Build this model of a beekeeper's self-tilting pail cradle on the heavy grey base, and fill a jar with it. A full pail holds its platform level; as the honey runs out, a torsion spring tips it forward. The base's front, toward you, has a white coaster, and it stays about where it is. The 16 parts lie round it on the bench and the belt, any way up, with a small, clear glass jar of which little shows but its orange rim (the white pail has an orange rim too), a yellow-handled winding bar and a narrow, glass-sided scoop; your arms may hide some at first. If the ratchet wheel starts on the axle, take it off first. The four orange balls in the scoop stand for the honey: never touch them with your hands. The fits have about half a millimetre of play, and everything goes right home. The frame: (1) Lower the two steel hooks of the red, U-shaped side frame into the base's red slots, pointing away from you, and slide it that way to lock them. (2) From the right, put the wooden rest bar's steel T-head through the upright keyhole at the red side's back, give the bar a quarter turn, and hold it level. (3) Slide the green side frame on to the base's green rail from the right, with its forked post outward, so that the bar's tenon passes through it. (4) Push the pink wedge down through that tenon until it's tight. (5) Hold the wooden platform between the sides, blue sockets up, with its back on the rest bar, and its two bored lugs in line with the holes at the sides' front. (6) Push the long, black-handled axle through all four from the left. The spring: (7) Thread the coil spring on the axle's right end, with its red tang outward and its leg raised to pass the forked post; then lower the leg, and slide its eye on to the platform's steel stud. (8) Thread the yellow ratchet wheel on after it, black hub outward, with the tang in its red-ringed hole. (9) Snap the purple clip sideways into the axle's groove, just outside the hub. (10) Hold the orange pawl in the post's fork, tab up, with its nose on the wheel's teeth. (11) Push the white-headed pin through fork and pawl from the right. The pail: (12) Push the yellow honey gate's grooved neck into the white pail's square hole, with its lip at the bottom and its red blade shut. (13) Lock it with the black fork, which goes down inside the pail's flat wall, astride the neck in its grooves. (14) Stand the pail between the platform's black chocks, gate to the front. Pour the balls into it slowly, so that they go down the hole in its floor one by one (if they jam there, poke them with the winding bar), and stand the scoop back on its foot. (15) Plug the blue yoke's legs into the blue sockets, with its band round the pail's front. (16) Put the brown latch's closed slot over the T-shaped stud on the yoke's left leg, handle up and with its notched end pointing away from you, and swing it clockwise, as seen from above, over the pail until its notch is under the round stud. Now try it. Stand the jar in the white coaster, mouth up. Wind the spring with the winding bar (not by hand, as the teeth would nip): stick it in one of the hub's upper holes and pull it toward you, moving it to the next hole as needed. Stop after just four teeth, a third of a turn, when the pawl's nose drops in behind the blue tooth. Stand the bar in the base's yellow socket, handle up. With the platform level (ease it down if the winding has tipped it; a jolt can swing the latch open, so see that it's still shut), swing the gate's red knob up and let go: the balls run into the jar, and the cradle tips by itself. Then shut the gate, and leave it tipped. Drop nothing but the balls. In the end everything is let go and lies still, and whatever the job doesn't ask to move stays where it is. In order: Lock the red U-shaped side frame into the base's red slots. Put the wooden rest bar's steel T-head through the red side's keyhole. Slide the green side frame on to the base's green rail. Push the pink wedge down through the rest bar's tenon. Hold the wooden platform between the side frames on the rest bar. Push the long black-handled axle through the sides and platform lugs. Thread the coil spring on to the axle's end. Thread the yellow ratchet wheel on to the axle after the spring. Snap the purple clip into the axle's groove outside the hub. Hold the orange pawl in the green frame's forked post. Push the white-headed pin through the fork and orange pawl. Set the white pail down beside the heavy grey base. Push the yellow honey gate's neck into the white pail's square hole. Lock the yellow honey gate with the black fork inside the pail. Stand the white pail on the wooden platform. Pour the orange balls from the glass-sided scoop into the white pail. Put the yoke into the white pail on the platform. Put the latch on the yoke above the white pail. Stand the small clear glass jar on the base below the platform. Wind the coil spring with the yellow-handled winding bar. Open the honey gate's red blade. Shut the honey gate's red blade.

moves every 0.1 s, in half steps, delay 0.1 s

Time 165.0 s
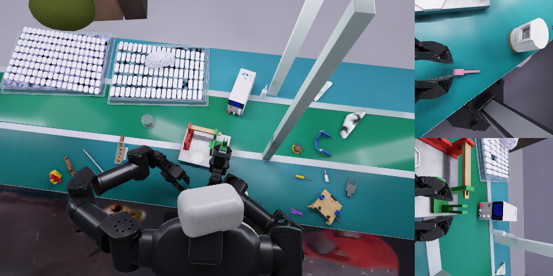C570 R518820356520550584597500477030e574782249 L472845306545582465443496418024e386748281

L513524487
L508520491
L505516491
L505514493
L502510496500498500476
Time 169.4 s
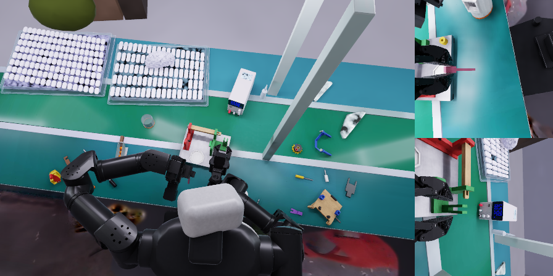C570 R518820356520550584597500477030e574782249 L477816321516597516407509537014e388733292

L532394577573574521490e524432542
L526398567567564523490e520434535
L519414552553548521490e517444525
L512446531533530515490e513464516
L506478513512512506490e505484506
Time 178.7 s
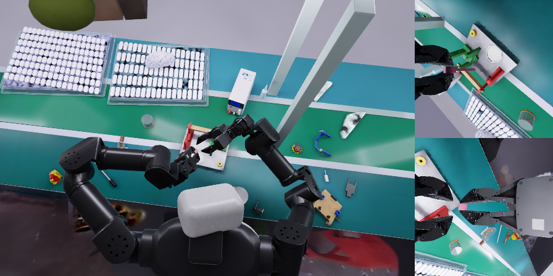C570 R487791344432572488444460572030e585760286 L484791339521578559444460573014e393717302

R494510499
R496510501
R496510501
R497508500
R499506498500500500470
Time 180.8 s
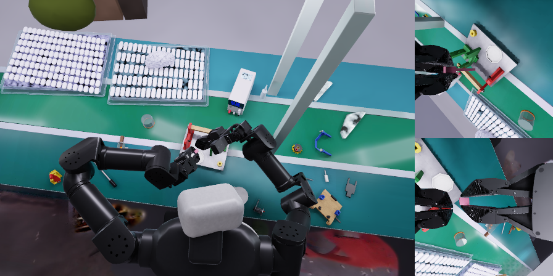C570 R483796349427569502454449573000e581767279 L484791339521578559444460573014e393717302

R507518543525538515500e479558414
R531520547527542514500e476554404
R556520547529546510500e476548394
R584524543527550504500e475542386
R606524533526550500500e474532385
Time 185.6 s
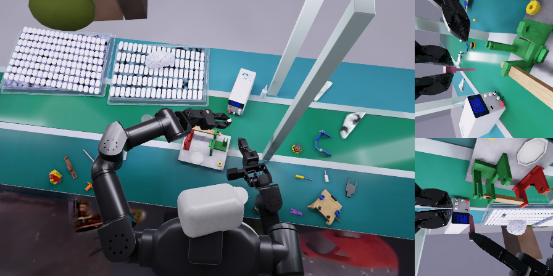C570 R536809362473543586502411545000e568782221 L524798379577561519478498598014e416723313

L485514497501530504490e528508506
L479518494501530507490e528508506
L474520493500528510490e525508505
L473518489499524508490e524506504
L473516489499522508490e520506502
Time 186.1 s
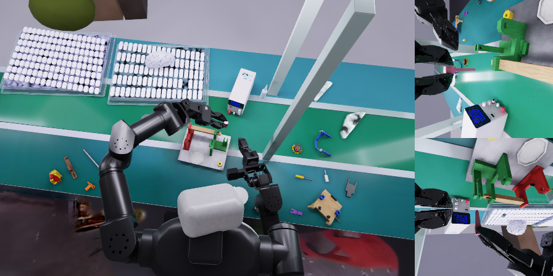C570 R536809362473543586502411545000e568782221 L520802377576565497506498600014e423725315

L470518488499520511490e518506503
L474514490499516508490e515504503
L480508491499514506490e513502503
L482510494499510506490e508502501
L489506499500506503490e506502501
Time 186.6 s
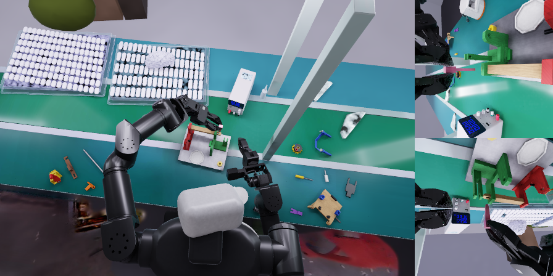C570 R536809362473543586502411545000e568782221 L513805373570570485521500598014e427726315

L496502498e503502500
L497504500
hold
hold
hold
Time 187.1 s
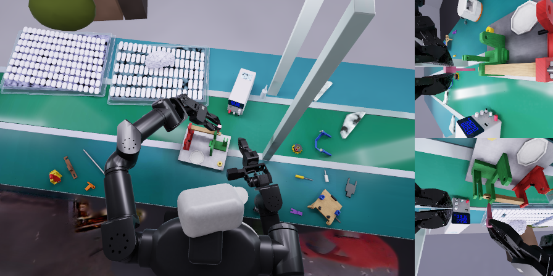C570 R536809362473543586502411545000e568782221 L512805373569571483523500597014e428726316

hold
L502502499
L502506499
L500508500501500502490
L500508500
L500510500
L499512498
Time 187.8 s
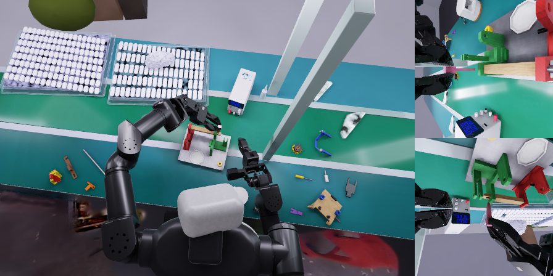C570 R536809362473543586502411545000e568782221 L513807373569571484523500597014e428727315

L497510500
L494508499
L493508501
L493506501
L496508501500500503490
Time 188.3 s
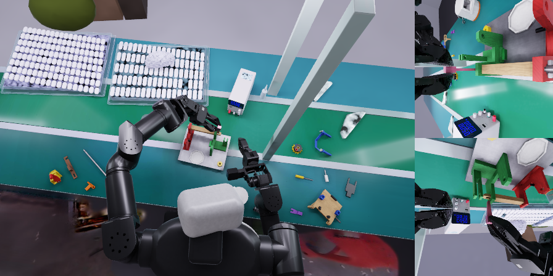C570 R536809362473543586502411545000e568782221 L512808374569571484523500597014e429728315

L499508498
L499510498
L497508500
L497504500
L497502500
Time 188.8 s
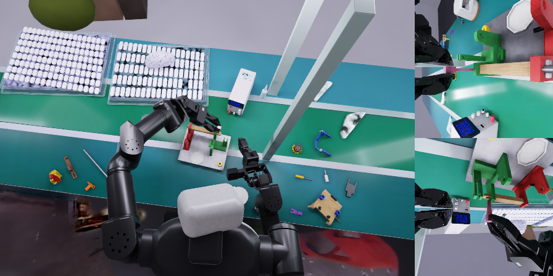C570 R536809362473543586502411545000e568782221 L512809374568571484523500597014e430729315

L497502500
L497502500
L497502500
L497502500
hold
L497504500
L497508500
L497510500
L497510500
L497510500
L497510500
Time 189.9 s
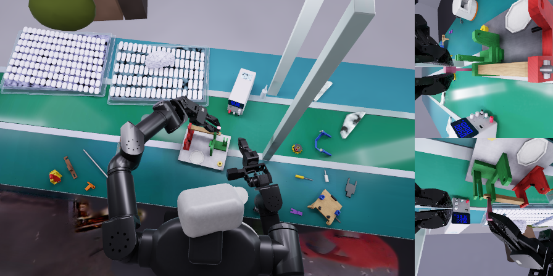C570 R536809362473543586502411545000e568782221 L512811374568571484524500597014e430729315

L497510500
L497510500
L497512500
L497508500
L497506500
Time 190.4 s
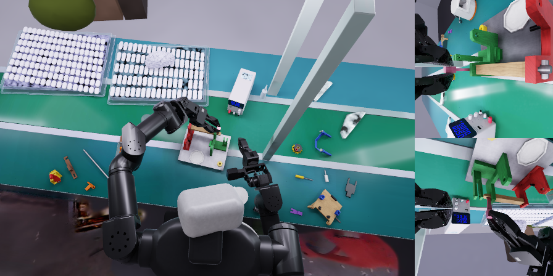C570 R536809362473543586502411545000e568782221 L511812373568571484524500597014e431730315

L498502501
L498502501
L497502500
L497502500
L496502501
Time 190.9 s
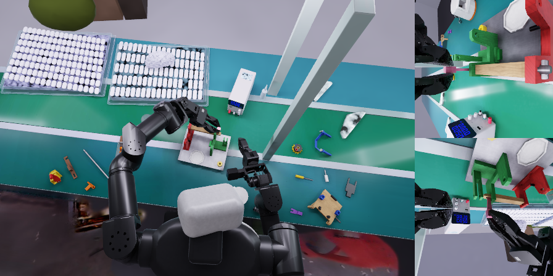C570 R536809362473543586502411545000e568782221 L511812373568571483524500597014e431731315

L497502503
L497502503
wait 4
L497508500
L497514500
L497516500
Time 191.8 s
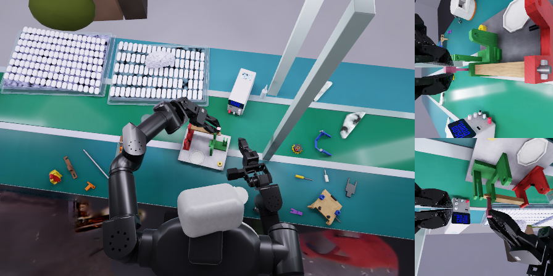C570 R536809362473543586502411545000e568782221 L511813373568571484524500597014e431731315

L497514500
L497512500
L497512500
L497512500
L497512500
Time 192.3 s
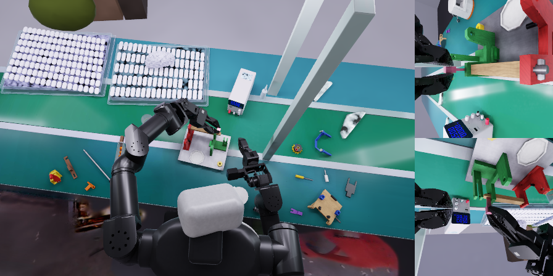C570 R536809362473543586502411545000e568782221 L511816373568571484524500597014e433733314

L497510500
L496510498
L496510498
L497512500
L497512500
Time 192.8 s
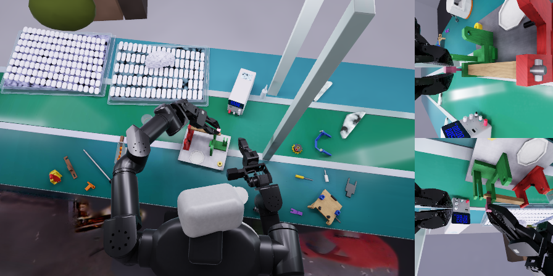C570 R536809362473543586502411545000e568782221 L511818373568571484524500597014e434735314

L497510500
L497510500
L496512498
L496512498
L496510498
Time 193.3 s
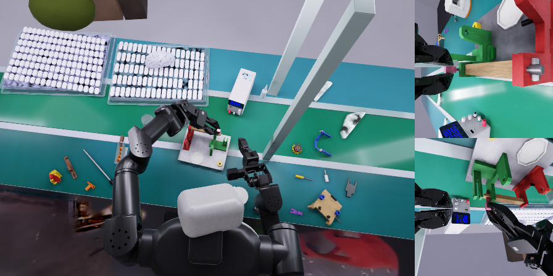C570 R536809362473543586502411545000e568782221 L512819373569571484524500597014e435736314

L496510498
L496510498
L496508498
L496508498
L496508498
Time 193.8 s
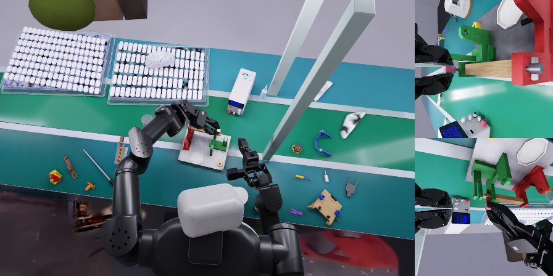C570 R536809362473543586502411545000e568782221 L512819373569571484524500597014e436736314

L496508498
L496508498
L496508498
L496508498
L496508498
L496508498
L496508498
L497508497
L499506498
L497506500501500502514
L496506498501500502509
L497504497500500503507
L503500495
L506496498
L507498497
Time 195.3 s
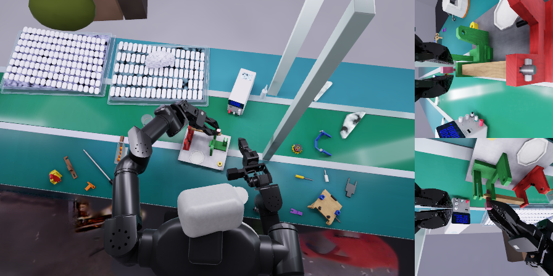C570 R536809362473543586502411545000e568782221 L510820374567572484523500597021e435736314

L506498498
L499488498
L490480500
L484474505
L487478503500500497500
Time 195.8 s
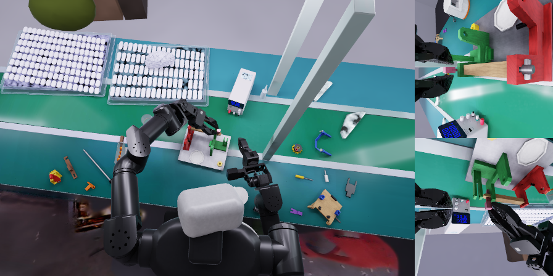C570 R536809362473543586502411545000e568782221 L508818374567572484523500597021e433734314

L488478502
L486476501
L485472504
L488476502
L497486500
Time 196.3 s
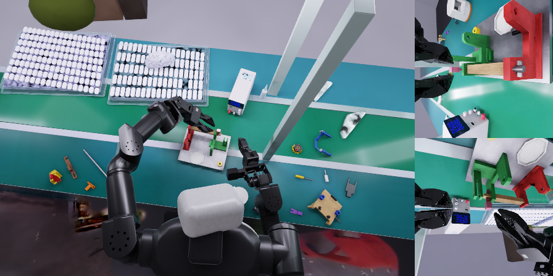C570 R536809362473543586502411545000e568782221 L504813375568572484523499597021e428731314

L503494497
L505498496
L505498496
L505498496
L505498496
L503498497
L503498497
L503498497
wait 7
R503504497e504498499
R511514491502498496500e521494494
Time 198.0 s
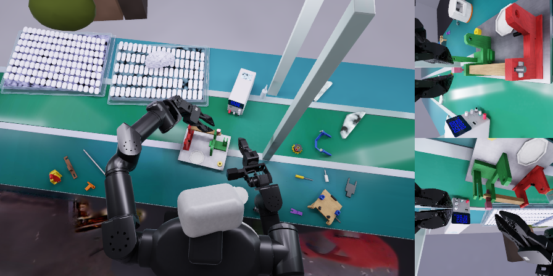C570 R536809362473543586502411545000e570781220 L504812375568572484524499597021e427730314

R523532484504496489500e543486486
R534548472505492483500e565478481
R543560460505488481500e579468477
R552566450506486479500e592456477
R559568439508482478500e602444479
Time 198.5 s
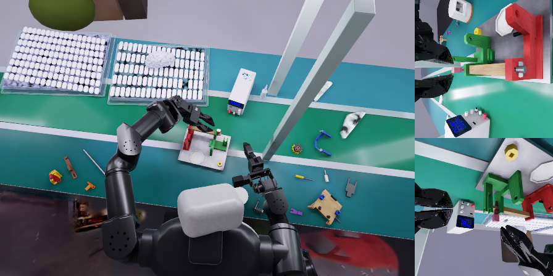C570 R544816357473540587489408539000e582776218 L504812375568572484524499597021e427730314

R566568432508478475500e607430486
R569564423508474475500e606420494
R570554418507472477500e601412504
R572544414505470478500e594406514
R569532416505468481500e584402525
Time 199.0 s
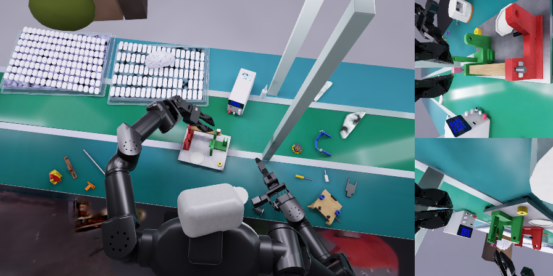C570 R560829341462537585464410524000e608758216 L504812375568572484524499597021e427730314

R567522417505466483500e573404533
R561512423503466485500e561410541
R554506430500468487500e548416543
R544498444501472492500e535428544
R536496453499476493500e526444538
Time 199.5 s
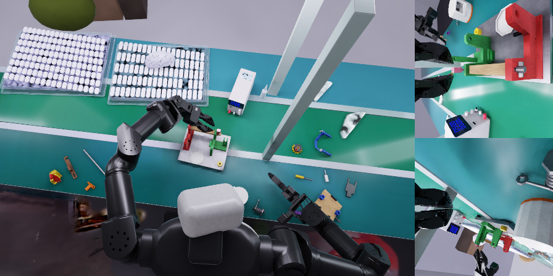C570 R574830323443538573449414506000e624736225 L504812375568572484524499597021e427730314

R527496463498482494500e517458530
R515498477497490497500e509474518
R507500492e503490507
hold
hold
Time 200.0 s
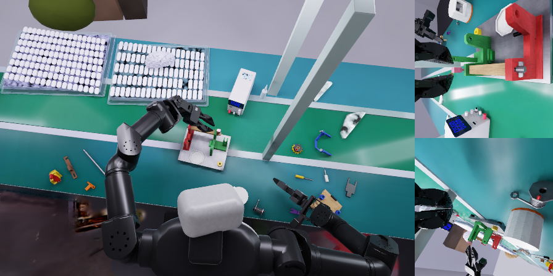C570 R579829317437540566447415500000e627728230 L504812375568572484524499597021e427730314

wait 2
R511502501503498497500e499502498
R539506507510496490500e500504500
R577508515520494476500e498506501
R606508517526490466500e500506503
R627506511530484460500e498508504
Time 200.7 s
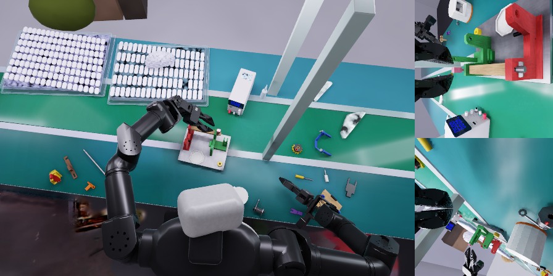C570 R592830319439541568435425487000e627729231 L504812375568572484524499597021e427730314

R636502500530478455500e499508506
R640500485528472449500e498508507
R631498468523464448500e498508507
R623500449515460449500e498510507
R612502435509460451500e498508507
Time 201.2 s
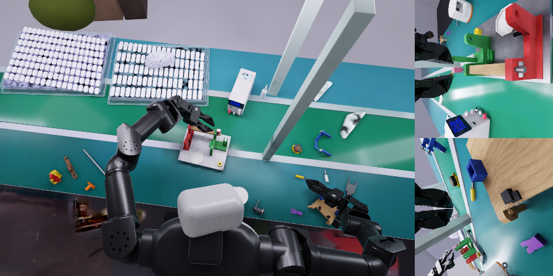C570 R622829314439551561421460454000e627730232 L504812375568572484524499597021e427730314

R598506424502460458500e499508508
R583508418494464464500e498508510
R569504426492470471500e498506507
R553502439491476479500e499506506
R534500465496486488500e498506504
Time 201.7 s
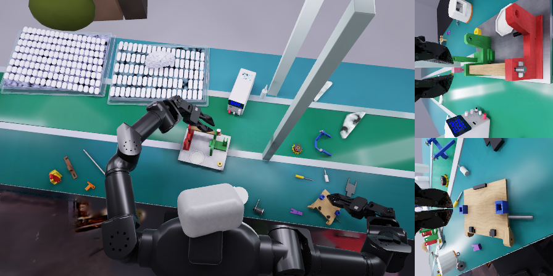C570 R644830294442572538433484428000e627731234 L504812375568572484524499597021e427730314

R510502487499496496500e498504501
R499504496
R497502500
hold
hold
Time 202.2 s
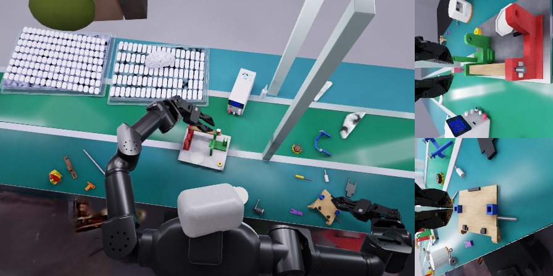C570 R646830292443574537434485427000e626732234 L504812375568572484524499597021e427730314

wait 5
R499500498500500500536
R499500498500500500536
R498500501500500500529
R500498503500498500512
hold
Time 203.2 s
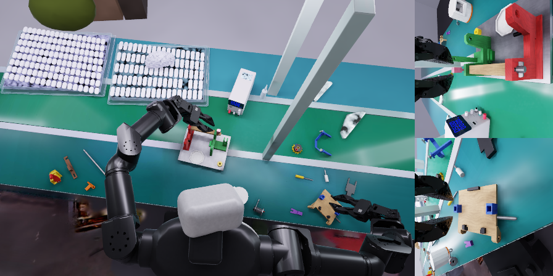C570 R645831292443574536434485427035e626732234 L504812375568572484524499597021e427730314

hold
hold
hold
R493508503
R485516510501500502500
R477520513
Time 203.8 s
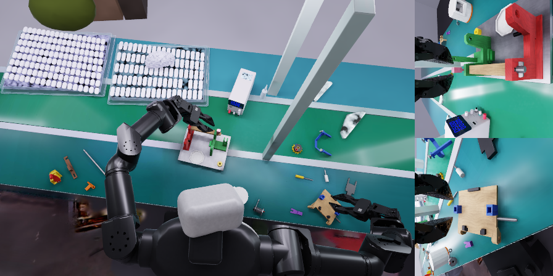C570 R645831293443574536434485426036e626733234 L504812375568572484524499597021e427730314

R483516511
R485514510
R482520509
R479522509
R483516511
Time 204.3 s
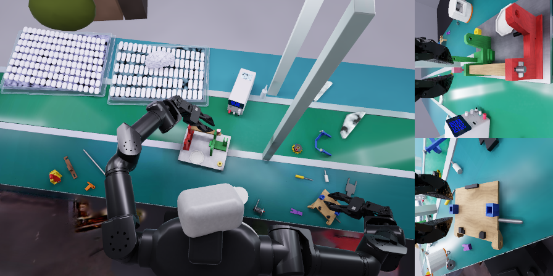C570 R641836295443573537434485426036e625736235 L504812375568572484524499597021e427730314

R486510509
R488510507
R491508502500500503464
R496504501500500503464
R500500500500502500474
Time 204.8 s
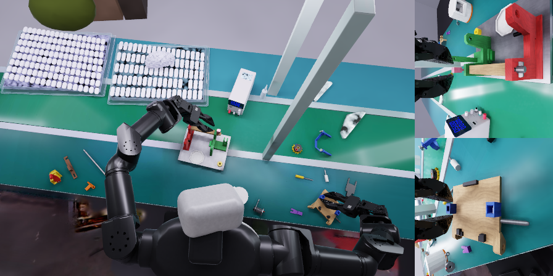C570 R639839297442573537434485426024e624738235 L504812375568572484524499597021e427730314

R500500500500500500479
R499500498500500500479
R501500502500500500479
R500488500
R500476500
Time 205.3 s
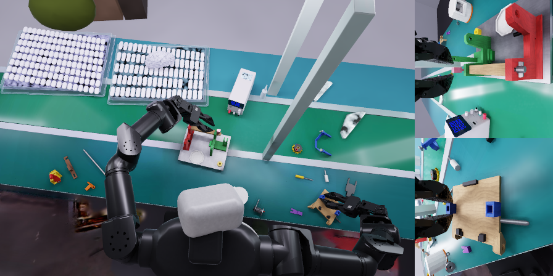C570 R639838297442572537434484427022e625737235 L504812375568572484524499597021e427730314

R500468500
R499470498
R497470497
R499470498
R497474497
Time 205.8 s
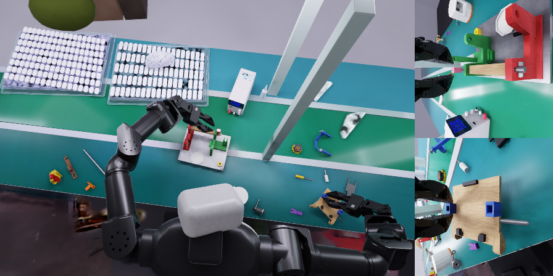C570 R639830297442572537434485427022e627728235 L504812375568572484524499597021e427730314

R496488495
R496498495
hold
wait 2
L483498504502500496500e489506496
L439492511508500488500e449514485
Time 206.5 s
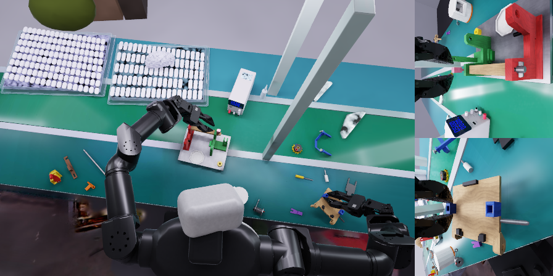C570 R639829297442573537434484427022e628724236 L504812375568571484524499597021e425731314

L380488514517498483500e403522466
L332480512526496484500e372520447
L318470501528498487500e369512434
L337466493527498491500e390506434
L392476490519498495500e430502451
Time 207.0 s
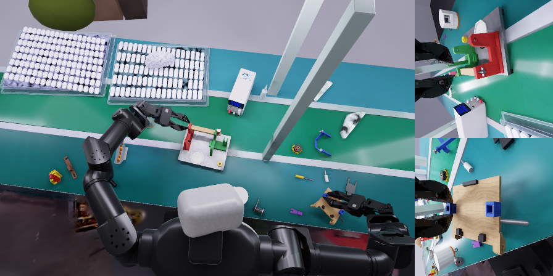C570 R639829297442573537434484426022e628724236 L466806376576565498523476594021e402734304

L457488494509500498500e471500480
L496496498
L506498498
L504498499
hold
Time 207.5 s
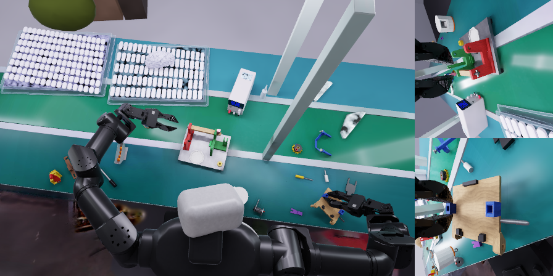C570 R639829297442573537434484427022e629723237 L460805375576565501523472593021e395734299

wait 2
R481488502498494504490e503488507
R437456508491476515490e505468522
R396412505486458527490e508444532
R388382492483452529490e507428531
R410384475483456524490e504426520
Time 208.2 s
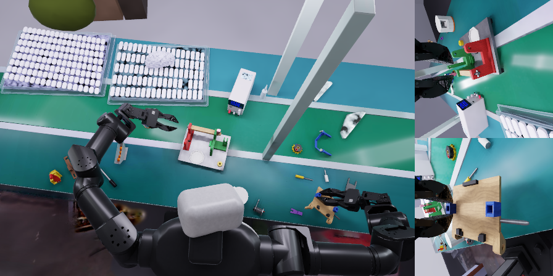C570 R621814295425564513458467416022e629716240 L460805376576565501523472593021e395734299

R445418473487470516490e500448510
R479464486495488507490e500480503
R495492497
hold
hold
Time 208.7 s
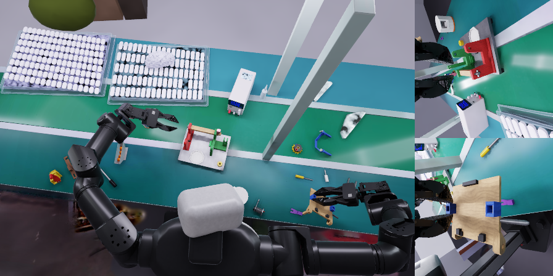C570 R614804292420560499471460413022e630708242 L461805375576565501523472593021e395734299

hold
R490502500500498503490e500504500
R463508496499494506490e500512497
R423516490499486514490e501524492
R384516491501478520490e499540493
R354514495503468523490e497550497
